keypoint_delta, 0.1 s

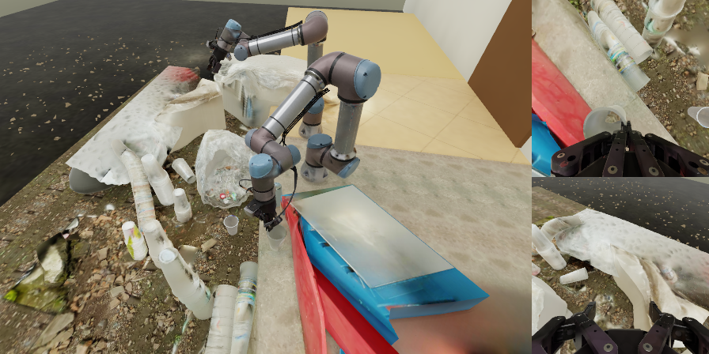R -339 677 1597, -54 83 -12, -32 -8 95, 87. L 13 865 615, 10 99 -10, -74 14 65, 2. Camera 1171, 0 69 72, 100 0 0

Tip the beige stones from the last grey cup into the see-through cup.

R500500500501500495499500504 L500495499503499498496501504
